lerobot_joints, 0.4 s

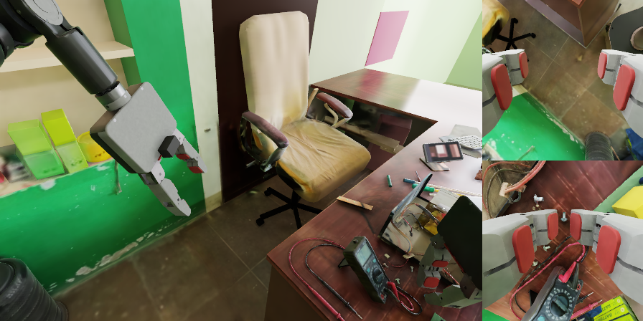R joints -44 51 -127 119 68 -122 -25, 343 -457 23, 0 0 -100, -99 14 0, 24. L joints -57 100 107 -48 -38 -93 -72, 501 125 216, 18 -33 -93, -93 24 -27, 106. Torso joints 35. Base. Camera 73 2 607, 82 0 -58, 0 -100 0
{"right_j1.pos": -43.5, "right_j2.pos": 51.3, "right_j3.pos": -127.1, "right_j4.pos": 119.2, "right_j5.pos": 68.0, "right_j6.pos": -122.4, "right_j7.pos": -25.3, "right_grip.pos": 23, "left_j1.pos": -57.2, "left_j2.pos": 100.2, "left_j3.pos": 106.8, "left_j4.pos": -47.6, "left_j5.pos": -38.2, "left_j6.pos": -92.8, "left_j7.pos": -72.5, "left_grip.pos": 100, "t1.pos": 34.6, "forward.pos": 0.0, "left.pos": 0.0, "turn_left.pos": 0.0}

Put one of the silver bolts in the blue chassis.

{"right_j1.pos": -44.2, "right_j2.pos": 51.1, "right_j3.pos": -127.1, "right_j4.pos": 119.5, "right_j5.pos": 67.5, "right_j6.pos": -122.0, "right_j7.pos": -24.8, "right_grip.pos": 21, "left_j1.pos": -57.2, "left_j2.pos": 100.2, "left_j3.pos": 106.8, "left_j4.pos": -47.6, "left_j5.pos": -38.2, "left_j6.pos": -92.8, "left_j7.pos": -72.5, "left_grip.pos": 100, "t1.pos": 34.6, "forward.pos": -0.2, "left.pos": -0.1, "turn_left.pos": 0.0}
